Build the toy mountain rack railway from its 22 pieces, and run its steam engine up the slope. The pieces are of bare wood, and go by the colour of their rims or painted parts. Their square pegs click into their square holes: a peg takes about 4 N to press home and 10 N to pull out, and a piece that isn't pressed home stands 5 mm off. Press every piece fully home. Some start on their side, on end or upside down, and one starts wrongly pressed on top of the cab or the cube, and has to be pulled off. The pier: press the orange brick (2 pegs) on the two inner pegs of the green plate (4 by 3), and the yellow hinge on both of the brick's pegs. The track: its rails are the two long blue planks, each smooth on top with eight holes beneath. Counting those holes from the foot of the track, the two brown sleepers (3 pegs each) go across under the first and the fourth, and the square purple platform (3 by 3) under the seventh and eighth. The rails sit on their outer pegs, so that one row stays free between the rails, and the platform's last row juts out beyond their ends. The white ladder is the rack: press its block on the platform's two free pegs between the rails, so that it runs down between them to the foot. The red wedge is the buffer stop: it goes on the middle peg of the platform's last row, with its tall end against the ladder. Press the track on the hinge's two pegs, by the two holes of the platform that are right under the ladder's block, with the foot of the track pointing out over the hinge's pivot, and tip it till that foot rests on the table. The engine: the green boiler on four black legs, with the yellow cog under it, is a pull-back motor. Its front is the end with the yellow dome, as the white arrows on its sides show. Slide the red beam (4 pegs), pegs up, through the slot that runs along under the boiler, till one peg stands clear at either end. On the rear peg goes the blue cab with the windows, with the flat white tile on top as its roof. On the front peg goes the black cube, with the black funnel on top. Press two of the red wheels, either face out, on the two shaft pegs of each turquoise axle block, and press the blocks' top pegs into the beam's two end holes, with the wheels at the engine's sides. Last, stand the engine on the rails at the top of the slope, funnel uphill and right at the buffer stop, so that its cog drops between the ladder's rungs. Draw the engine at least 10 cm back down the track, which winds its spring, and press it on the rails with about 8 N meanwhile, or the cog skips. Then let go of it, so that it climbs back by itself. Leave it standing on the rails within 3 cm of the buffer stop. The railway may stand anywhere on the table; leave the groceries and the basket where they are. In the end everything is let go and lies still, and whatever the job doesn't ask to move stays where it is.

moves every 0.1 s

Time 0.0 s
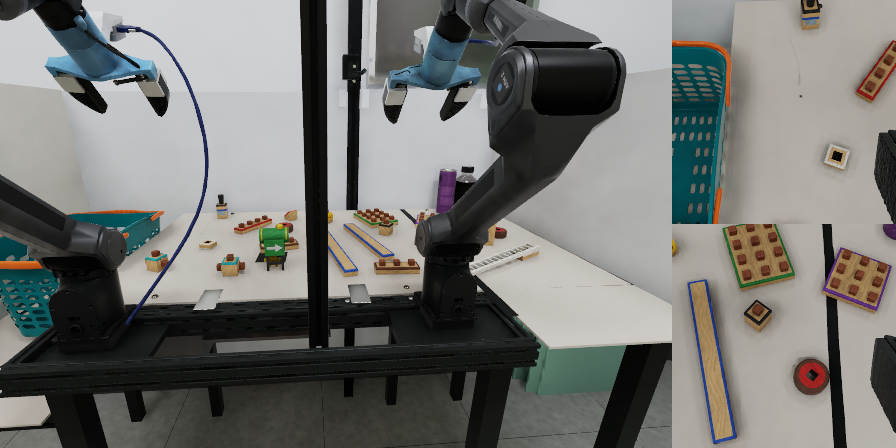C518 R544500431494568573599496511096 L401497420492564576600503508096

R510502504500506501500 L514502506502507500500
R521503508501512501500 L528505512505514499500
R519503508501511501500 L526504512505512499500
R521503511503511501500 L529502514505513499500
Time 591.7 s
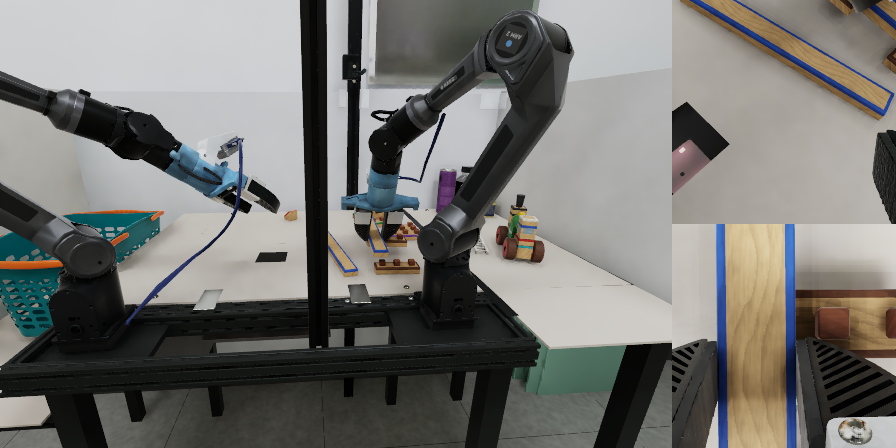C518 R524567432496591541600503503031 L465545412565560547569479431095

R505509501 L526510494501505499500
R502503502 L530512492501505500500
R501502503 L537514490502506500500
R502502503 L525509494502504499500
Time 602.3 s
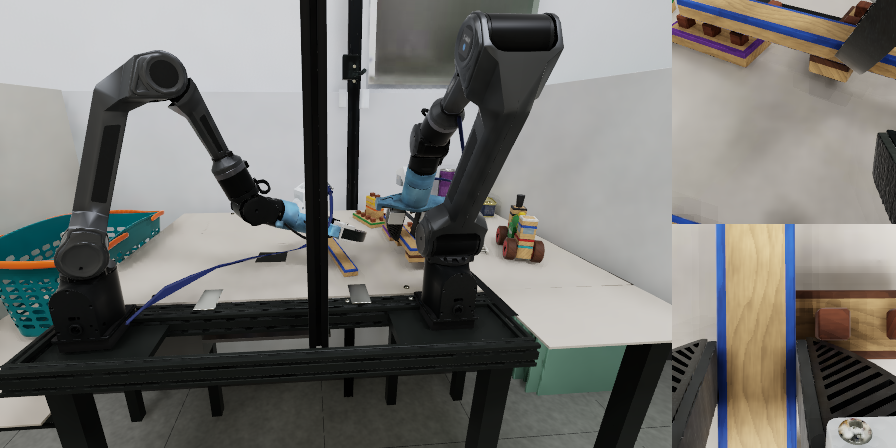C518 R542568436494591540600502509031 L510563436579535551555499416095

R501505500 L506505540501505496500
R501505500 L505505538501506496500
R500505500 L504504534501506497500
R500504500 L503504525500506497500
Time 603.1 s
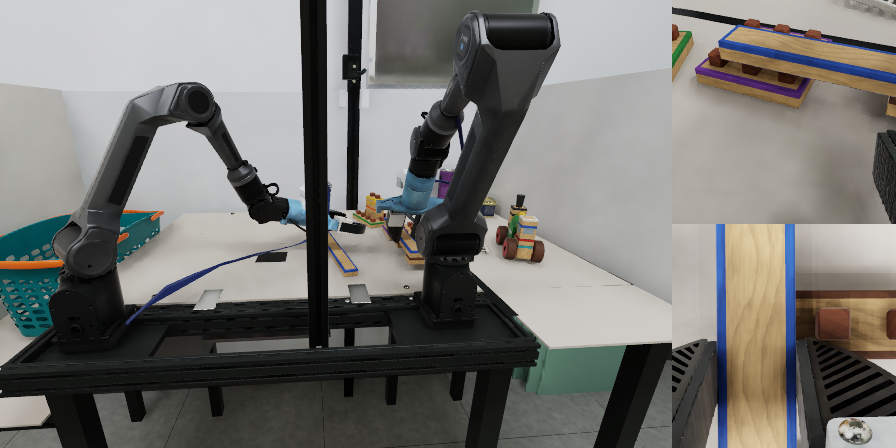C518 R543569436494591540600502509031 L513565454586528542544499410095

L500503510500505499500
L500503509500504499500
L499503509500504500500
L499504509500503500500
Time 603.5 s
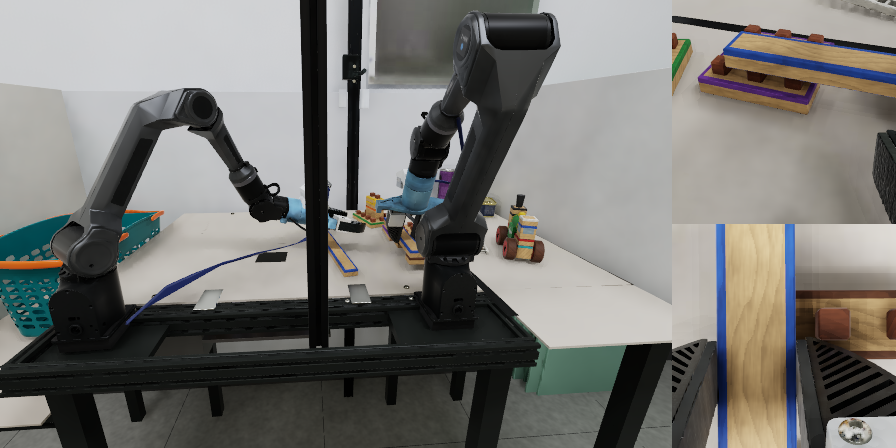C518 R543569436494591540600502509031 L514565457588527538540500408095

L499503508499503500500
L499504505
L498504503
L498504501
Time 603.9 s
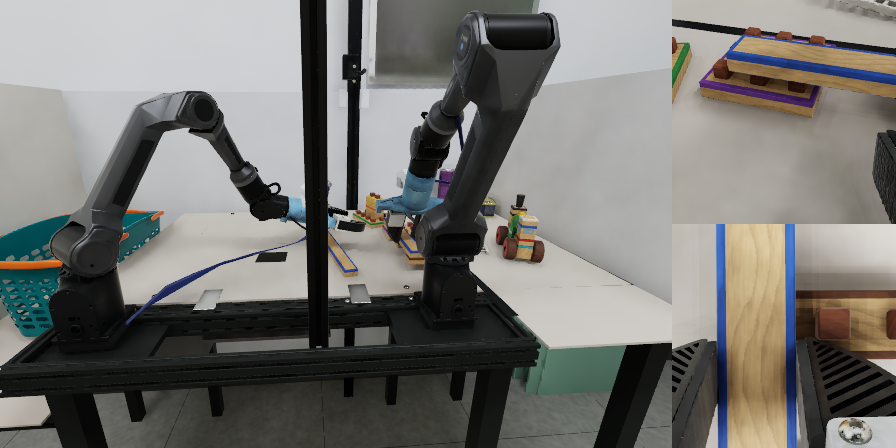C518 R543569436494591540600502509031 L514565458589527536537500407095

L498504501
L498503502
L498503502
L498502501
L499501501
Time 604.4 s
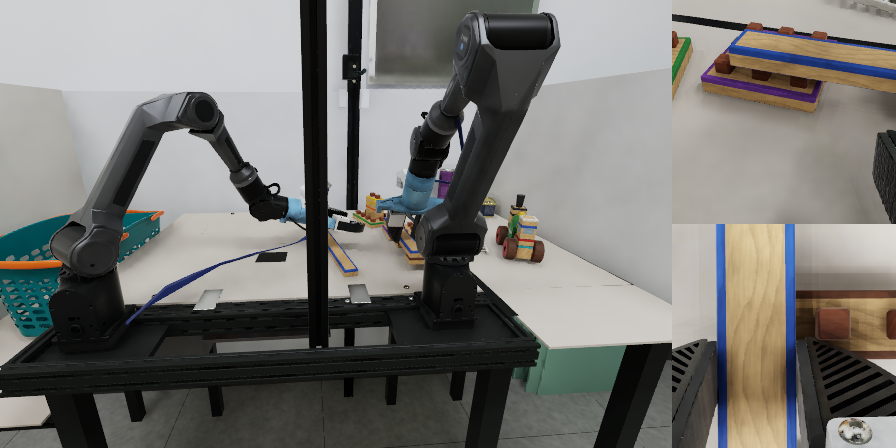C518 R543569436494591540600502509031 L514565459589528536538499407095

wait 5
R501501499
R502502497
R503502498
R503502499
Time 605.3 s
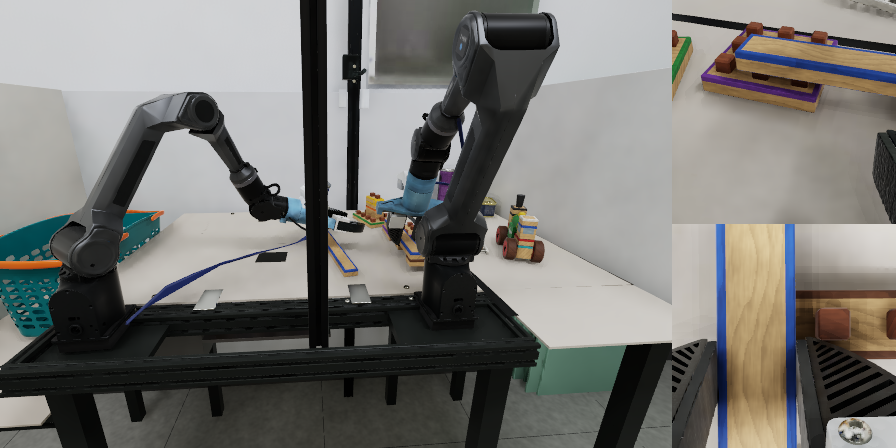C518 R543570435494592540600503508031 L514566459589528536538499407095

R502501501
hold
R501501501
R501502500
